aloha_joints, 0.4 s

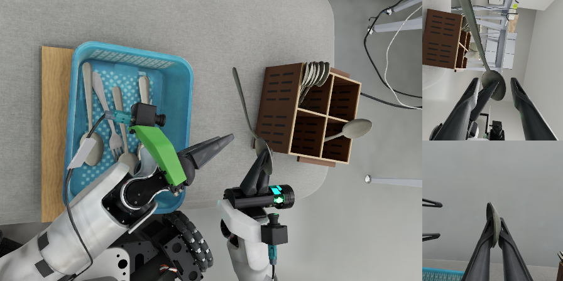R joints 9 -17 15 -27 8 -21 -27, 252 -156 247, 85 1 52, -1 -100 4, 6. L joints -34 8 -38 -12 -118 29 16, 285 -71 245, 42 -91 -5, 12 -1 99, 35. Camera 312 193 716, -5 -47 -88, -1 -88 48
[-0.589, 0.135, -0.656, -0.205, -2.064, 0.514, 0.282, 0.84, 0.164, -0.297, 0.257, -0.471, 0.132, -0.366, -0.475, 0.14]

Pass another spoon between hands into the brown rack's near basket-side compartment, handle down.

[-0.758, 0.252, -0.868, -0.242, -1.733, 0.359, 0.345, 0.85, 0.387, -0.806, -0.352, -0.863, 0.583, -0.237, 0.415, 0.00]
